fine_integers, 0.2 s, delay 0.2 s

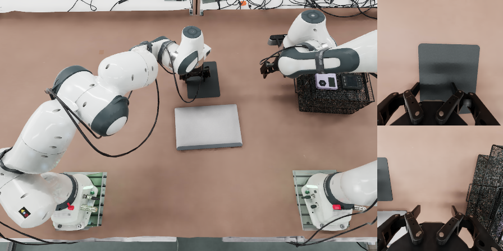R 492 -347 123, 0 0 -100, 3 -100 0, 88. L 542 8 2, -1 -6 -100, 6 -100 6, 88. Camera -48 35 1022, 32 1 -95, -1 -100 -1
49214,-34708,12260,-31383,-511,50,8800,54231,832,205,30844,861,-138,8800

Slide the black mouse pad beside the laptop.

49227,-34700,12244,-31395,-515,50,8799,55049,-1451,-1676,30950,1412,58,8800
